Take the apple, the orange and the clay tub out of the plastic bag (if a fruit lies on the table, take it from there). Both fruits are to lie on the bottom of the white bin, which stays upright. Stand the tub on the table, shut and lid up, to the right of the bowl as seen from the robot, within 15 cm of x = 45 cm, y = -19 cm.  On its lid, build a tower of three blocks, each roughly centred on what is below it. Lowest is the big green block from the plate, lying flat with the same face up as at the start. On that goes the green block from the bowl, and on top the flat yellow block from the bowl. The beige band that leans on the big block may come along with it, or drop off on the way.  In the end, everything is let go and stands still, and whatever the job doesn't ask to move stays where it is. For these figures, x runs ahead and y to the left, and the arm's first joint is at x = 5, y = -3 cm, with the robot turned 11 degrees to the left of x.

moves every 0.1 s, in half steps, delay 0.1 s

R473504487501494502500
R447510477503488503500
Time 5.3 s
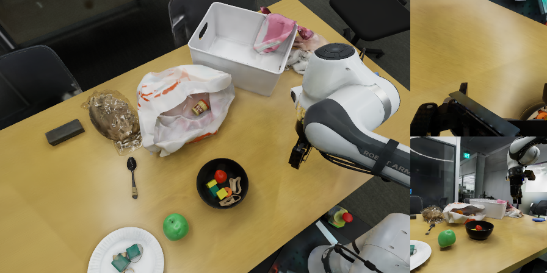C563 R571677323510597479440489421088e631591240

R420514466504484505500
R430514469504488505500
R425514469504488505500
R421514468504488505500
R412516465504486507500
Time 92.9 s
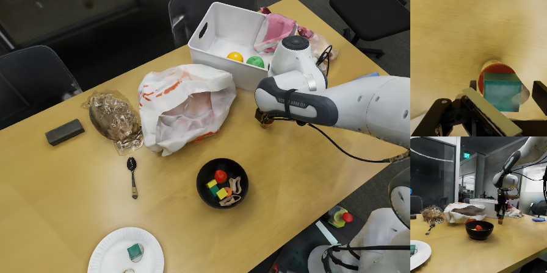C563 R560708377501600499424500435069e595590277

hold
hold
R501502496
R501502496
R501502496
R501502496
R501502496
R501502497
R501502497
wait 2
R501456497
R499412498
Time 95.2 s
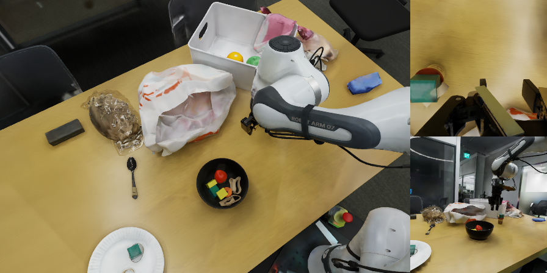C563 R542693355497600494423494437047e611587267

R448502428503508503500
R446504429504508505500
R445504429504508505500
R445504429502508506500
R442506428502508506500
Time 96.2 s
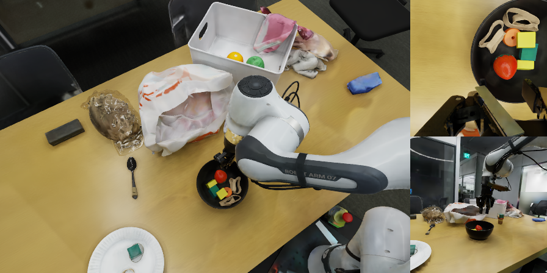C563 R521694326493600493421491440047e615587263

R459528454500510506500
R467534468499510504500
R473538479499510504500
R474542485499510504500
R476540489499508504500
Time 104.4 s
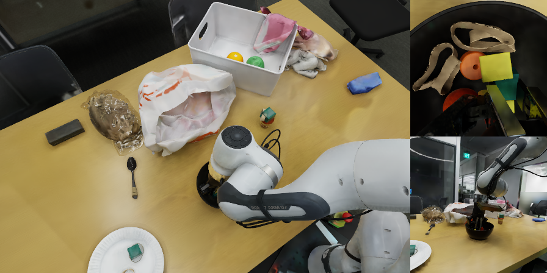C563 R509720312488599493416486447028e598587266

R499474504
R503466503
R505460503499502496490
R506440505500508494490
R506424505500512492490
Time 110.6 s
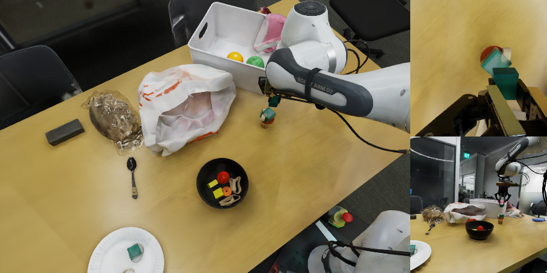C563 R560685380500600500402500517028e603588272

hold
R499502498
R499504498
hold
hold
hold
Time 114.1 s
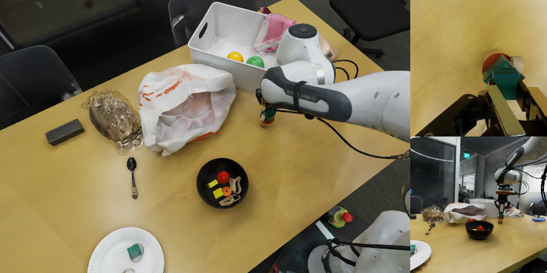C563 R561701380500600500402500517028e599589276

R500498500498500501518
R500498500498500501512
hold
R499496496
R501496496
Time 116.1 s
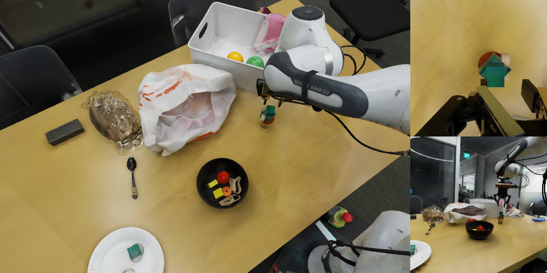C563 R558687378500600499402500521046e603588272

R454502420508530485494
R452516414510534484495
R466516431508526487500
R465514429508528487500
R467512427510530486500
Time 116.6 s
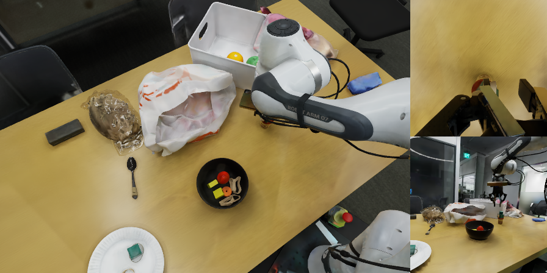C563 R548687365507600500407507536039e606587267

R460512418510534484500
R469508432511526488500
R467508433511526488500
R466510431510528486500
R461512422510532486500
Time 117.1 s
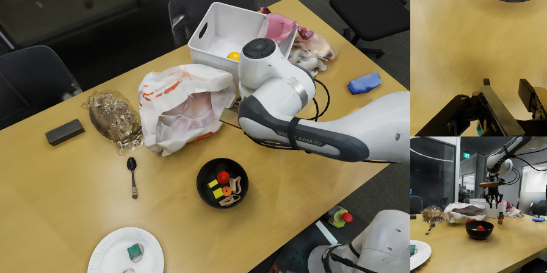C563 R540688352514599500414512550039e605587265

R468510437510526486500
R468510437512526486500
R467512435512530486500
R459514427512532486500
R468514443511526488500
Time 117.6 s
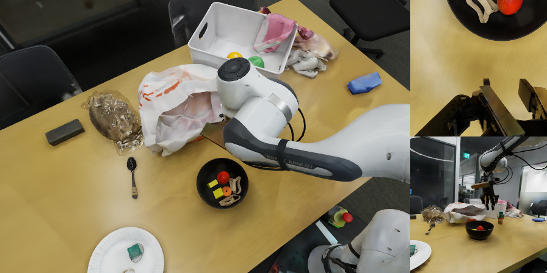C563 R533690339520598500424516563039e604587263

R463516440510526486500
R460520439510530486500
R453522429510532484500
R458518444509526489500
R453524443509528489500
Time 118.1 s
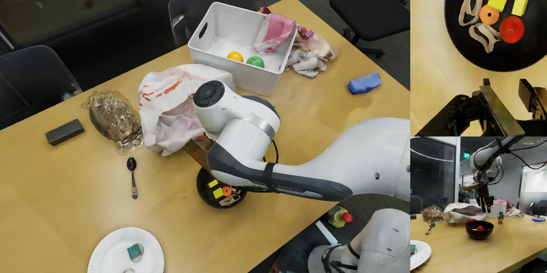C563 R526692327527596500436518575039e601587263

R451532442508532487500
R449538438508536487500
R455534449507528489500
R461538462507526489469
R470538472506524492469
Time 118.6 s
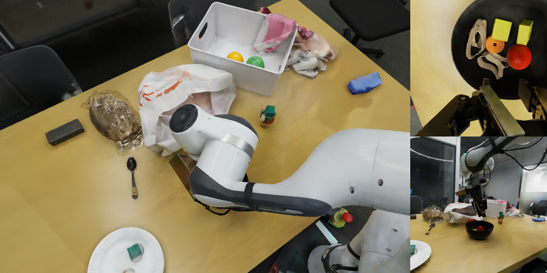C563 R519696316533594498449519584038e594588264

R474538477506522492471
R476536478504520492481
R477532480505518494490
R478526482505516494500
R480524483505514496500
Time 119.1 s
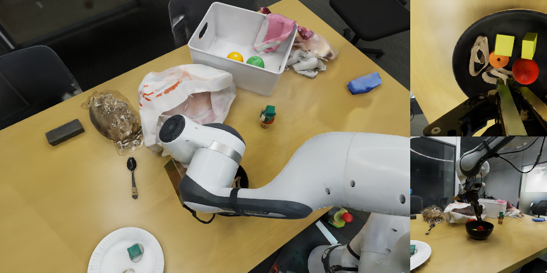C563 R516702313537593496458521588008e589589265

R480522483505512496500
R481522485505512496500
R481520485505512496500
R482516489506510498500
R484512490506508498500
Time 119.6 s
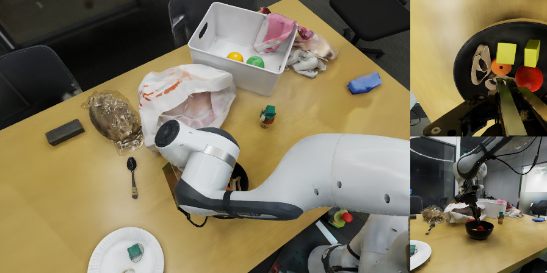C563 R515705311539592495463521590008e586590266

R487510492504508499500
R487508493504506501500
R487508493504506501500
R490508495504506501500
R490506495504504501500
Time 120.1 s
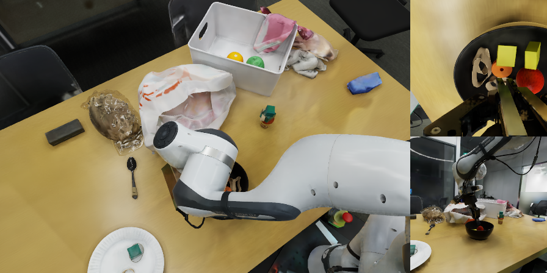C563 R514705310539592495464520591008e585590267

R491506497
R492504500
R495504504
R497502505
hold
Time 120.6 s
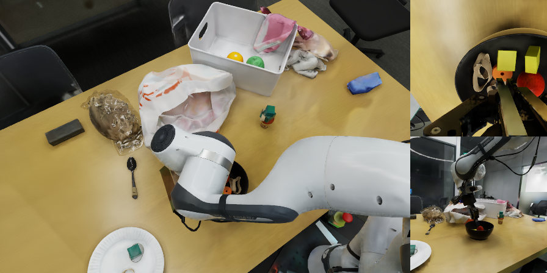C563 R513706309539592495466519592008e584590267

hold
hold
R503500503
R503500503
R503500503
R503500503
R503500503
R503500503
R503500503
R503500503
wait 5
R499520498503500501500
R499536498505500503500
R499546496507500502500
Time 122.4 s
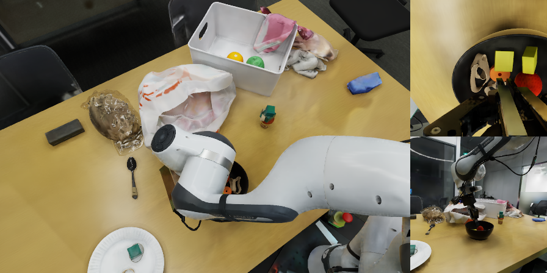C563 R513707310538592496465518592008e584590267

R501548496
R500542494
R498534492
R498522492
R498518494
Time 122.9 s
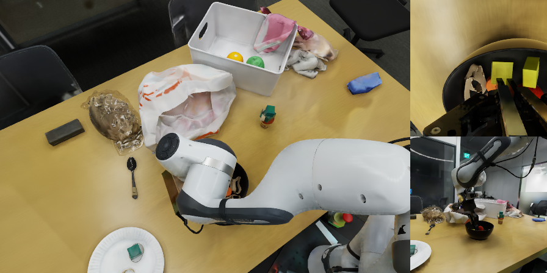C563 R513714310537593498465516592008e582591268

R498518494
R498520494
R498524494
R498520494
R498514494
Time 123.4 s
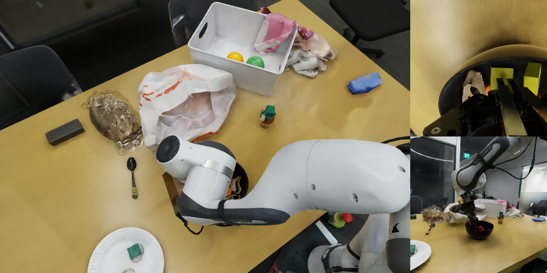C563 R513717310537593498464516592008e581591268

R498508494
R498504494
R498502494
R498502494
R499502496
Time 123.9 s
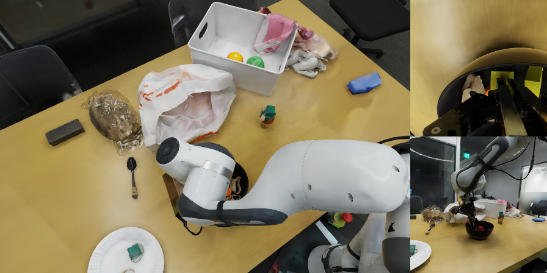C563 R513719310537593498465515593008e580592269

hold
hold
hold
hold
R500500500500500500527
R500500500500500500527
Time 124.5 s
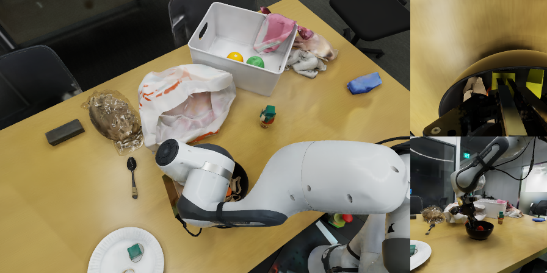C563 R513719310537593499466515593009e580592268

R500500500500500500525
R500500500500500500516
R500500500500500500507
hold
hold
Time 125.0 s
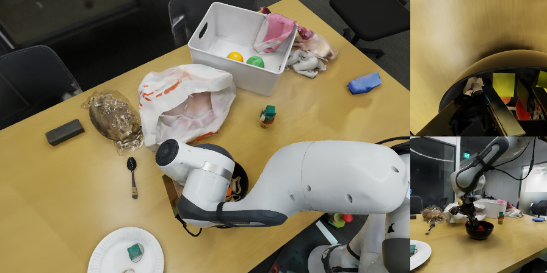C563 R513719310537593499466515593036e580592268

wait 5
R502504499
R506510500
R508516500
R506514500
R504510501
R503504503
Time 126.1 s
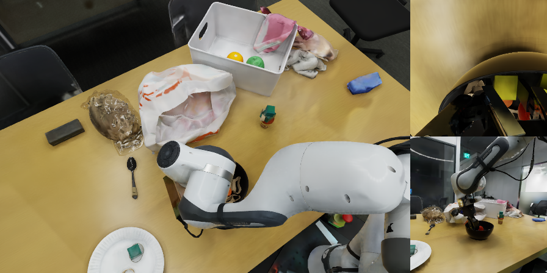C563 R513721309537593499465515593035e580592269

hold
hold
hold
hold
hold
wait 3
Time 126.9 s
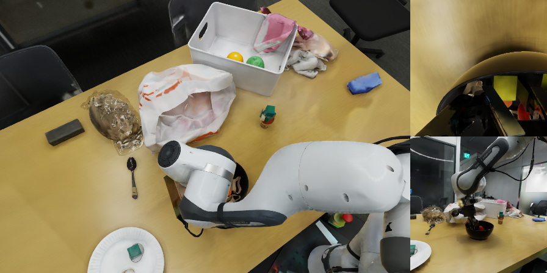C563 R514721310537593499466515593035e579592269

hold
R500500500500500500465
R500500500500500500465
R500500500500500500468
R499500498500500500474
R499500498500500500474
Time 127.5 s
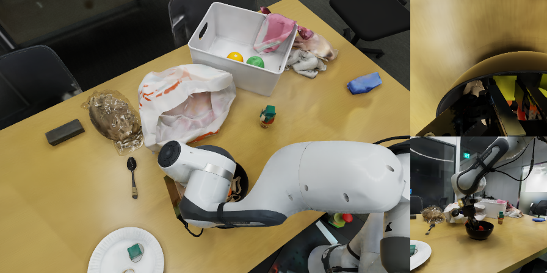C563 R514721310537593499466515593026e580592269

R500500500500500500474
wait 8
R499480498
R499460498
R499428498499500503490
R501400497499500504490
R510368505497500511490
R518346511497498516490
R535370531495498518490
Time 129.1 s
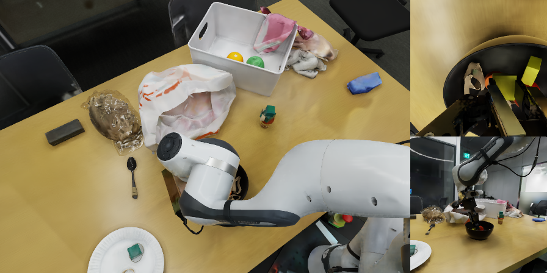C563 R513709311534594501466512593026e586590266

R550400545493498517490
R559434555490498516490
R551466536490498509490
R550480539490496509490
R547484542491496511490
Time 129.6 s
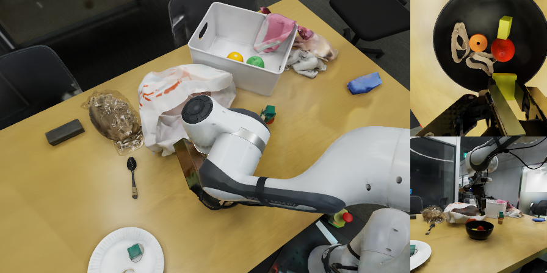C563 R520693322525597501466508594027e600587262

R550484554492496515490
R541484544494496514490
R542482548494496514490
R543482550494496514490
R547480559495496516490
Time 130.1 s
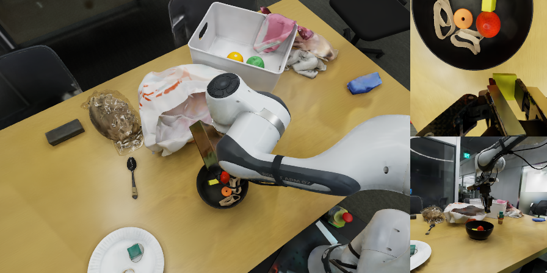C563 R529691333519598499465508593027e604586262

R537484545496496514490
R538484547495496516490
R538482549495494516490
R543482558495494518490
R533484546494496514490
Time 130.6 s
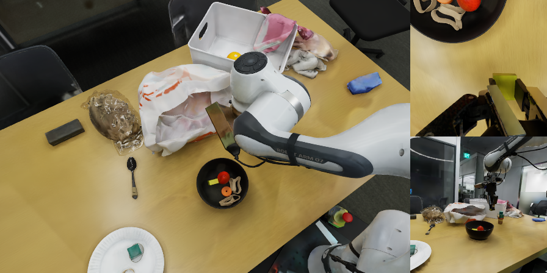C563 R537689345513599499464505593027e607586262

R534480550495496516490
R534478554495496516490
R537476566495496518490
R529478554496496514490
R529478558496496514490
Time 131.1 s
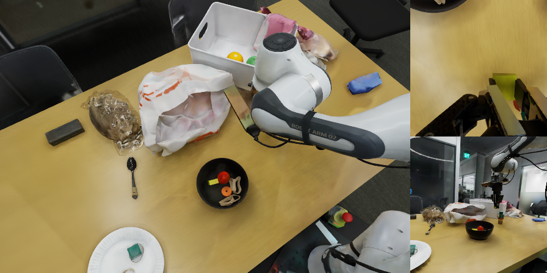C563 R547687356506600499464503593027e610587263

R528480563497496516490
R531480572495496516490
R526484563496496514490
R523488560495496512490
R514490552497496509490
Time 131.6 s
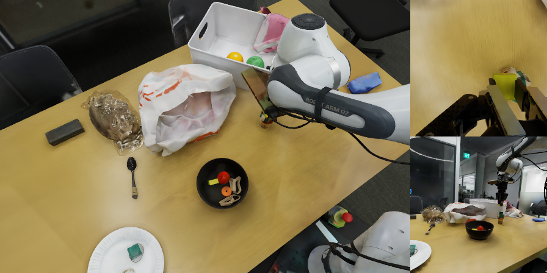C563 R555684367498600498464501593026e610587264

R511490549497496509490
R509490543497496509490
R506492538496496508490
R504492532496496508490
R500492527496496508490
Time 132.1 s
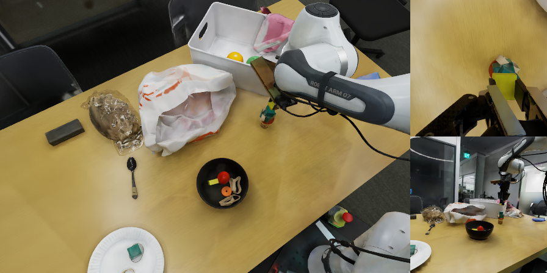C563 R559683373495600498464500593026e609587267

R499492525495496506490
R501492523495496506490
R501492523495496506490
R499494517495496506490
R495494512495496506490
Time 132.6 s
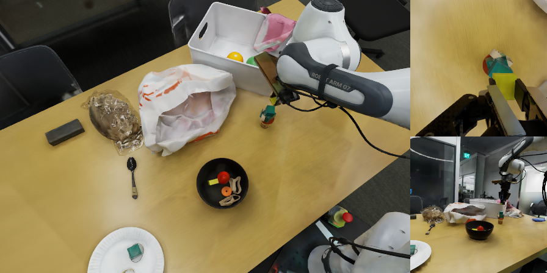C563 R561682377493600499464499593026e607587269

R494494508495496504490
R492494507497496503490
R491494505497496503490
R491494505497496503490
R492496502497496503490
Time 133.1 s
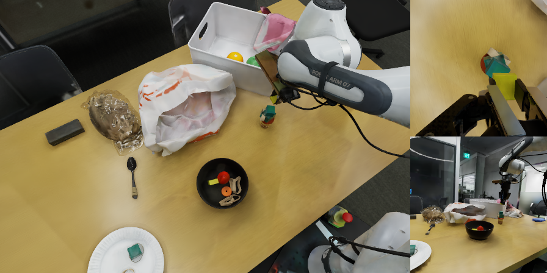C563 R561682378492600499464498593026e607587269

R496498501
hold
hold
hold
hold
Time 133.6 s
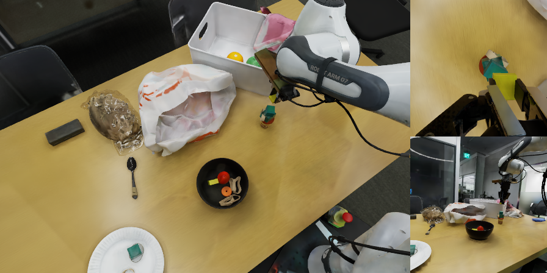C563 R560681379491600497462499592026e605588271

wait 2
R501522497
R501542497
R501548497
R501554502
R499550504
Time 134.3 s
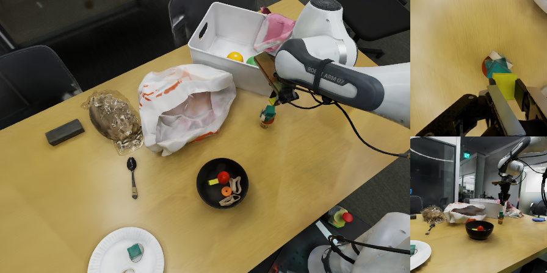C563 R561685378491599495462501592026e604588271

R499546504
R499536504503500503490
R499530503
R499526504
R499524504505500503490
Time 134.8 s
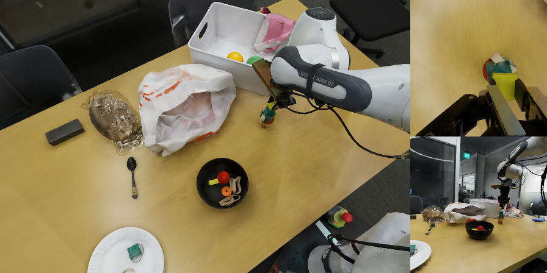C563 R561691378491599494462502592026e602588273

R499526504505500503490
R499526503505500503490
R501526502505500503490
R501520502505500503490
R501516504505502503490
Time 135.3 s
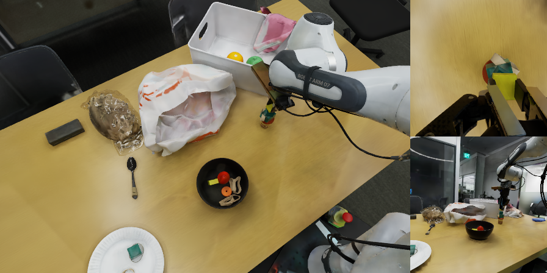C563 R560695378491599494461502592026e601589274

R501510504505502503490
R501508504505502503490
R501508504
R501508502
R500506500
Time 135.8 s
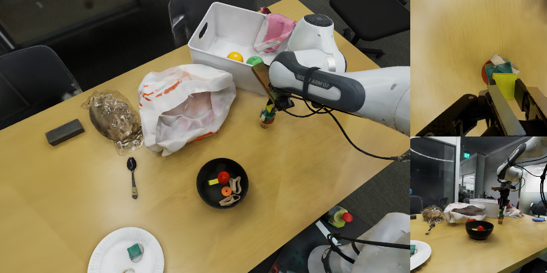C563 R560696379490599495462501592026e601589275

hold
hold
R499496496
R499496496
R499496496
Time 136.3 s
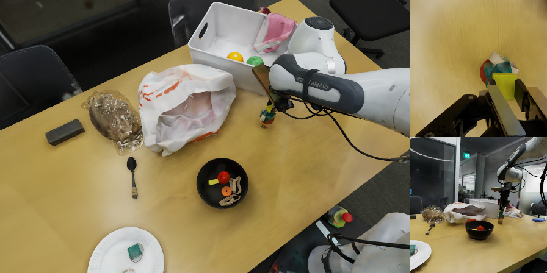C563 R561697379490599496462500593026e601589275

R497496497
R497498497
hold
hold
hold
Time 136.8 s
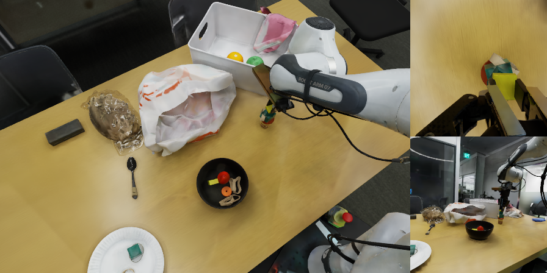C563 R560696379489599496462499593026e602589274

hold
hold
R501500502500500500518
R501500502500500500518
R501500502500500500518
R501500502500500500512
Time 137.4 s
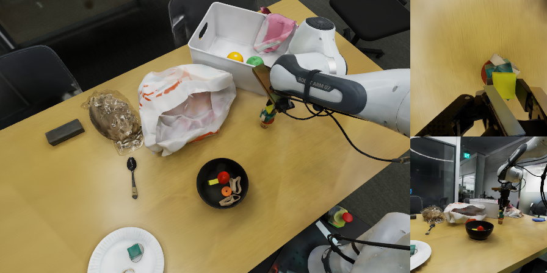C563 R561696378489599496462499593037e602589274

hold
hold
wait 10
R497456497501500497500
R493414492
R481382466501500491540
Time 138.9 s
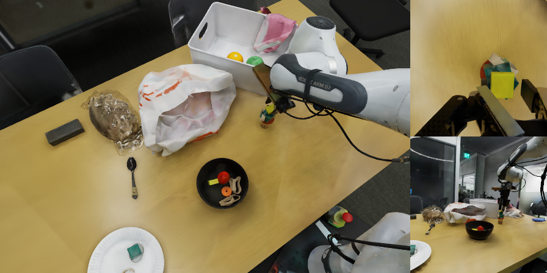C563 R560696379489599497462499593045e602589274

R472368437503500484540
R465370415504502480540
R462376405505504475532
R480416429504506480523
R498452459503508484515
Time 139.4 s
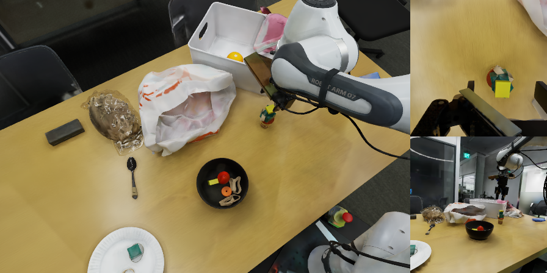C563 R553675371493600498459499591073e609587265

R514482483501508489506
R519498494501508489500
R519502494499508490500
R520502496499508490500
R513500496500506492500
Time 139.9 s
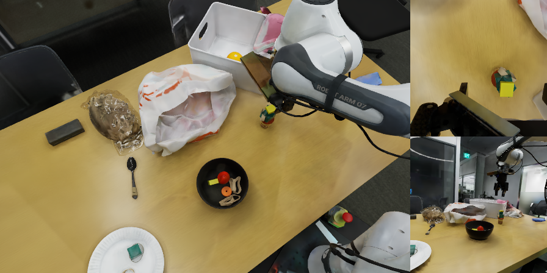C563 R551669366497600500460499592088e612587262

R508498498500504494500
hold
hold
hold
hold
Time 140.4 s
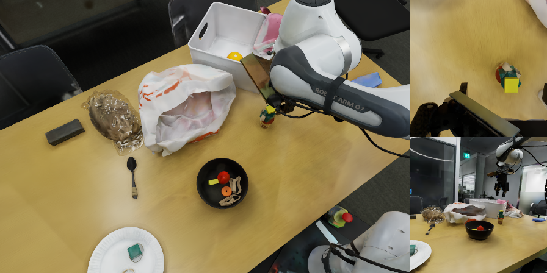C563 R552669365500600500462500593088e612587262

hold
hold
hold
hold
hold
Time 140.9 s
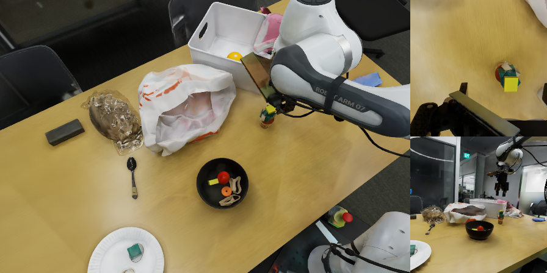C563 R553669365500600500463500593088e612587262

hold
hold
hold
hold
hold
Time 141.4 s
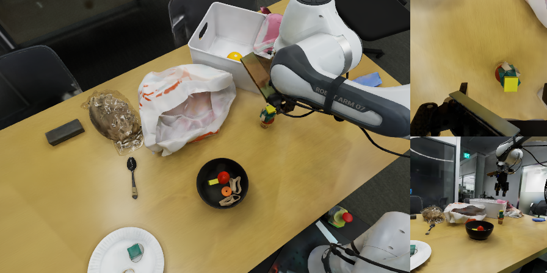C563 R553669365500600500463500593088e612587262

hold
hold
hold
hold
hold
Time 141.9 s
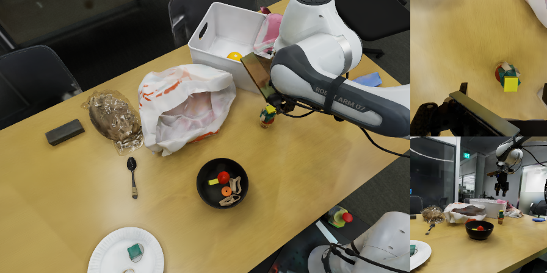C563 R553669365500600500463500593088e612587262

done
